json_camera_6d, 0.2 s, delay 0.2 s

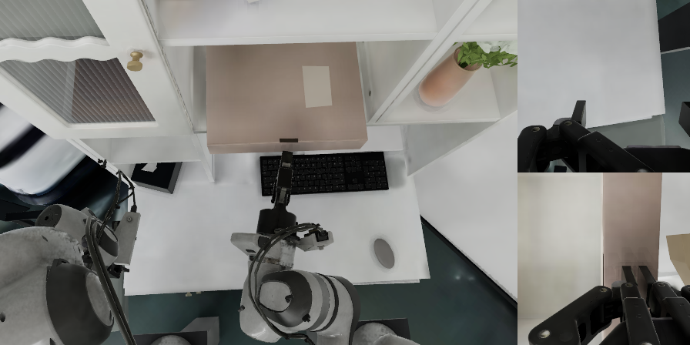R 58 -28 775, 17 -95 27, -3 27 96, 11. L -374 240 1092, 21 42 89, -8 91 -41, 89. Camera 1290, 2 -26 -97
{"right": {"position": [0.058, -0.028, 0.775], "rotation": [0.986, 0.168, -0.018, -0.029, 0.272, 0.962], "gripper": 0.011}, "left": {"position": [-0.374, 0.240, 1.092], "rotation": [0.975, -0.011, -0.222, -0.083, 0.909, -0.409], "gripper": 0.089}}

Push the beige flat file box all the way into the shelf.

{"right": {"position": [0.060, -0.045, 0.779], "rotation": [0.986, 0.167, -0.020, -0.025, 0.265, 0.964], "gripper": 0.011}, "left": {"position": [-0.375, 0.240, 1.092], "rotation": [0.975, -0.011, -0.222, -0.083, 0.909, -0.409], "gripper": 0.089}}
